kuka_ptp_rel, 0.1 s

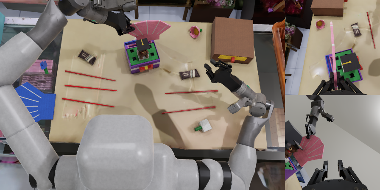R joints -9 31 24 -97 31 -54 60, 380 -272 234, 46 78 42, 25 -57 79, 22. L joints -116 31 111 -72 -73 29 -55, 529 10 230, 14 -67 -73, -99 -11 -9, 5. Camera 2 -45 1040, 31 1 -95, 2 -100 -1

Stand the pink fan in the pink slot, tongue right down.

R: GRIP(23.2)
L: PTP_REL {A1 -0.47, A2 -0.03, A3 1.82, A4 0.79, A5 -2.51, A6 1.94, A7 0.21}
L: GRIP(0.0)
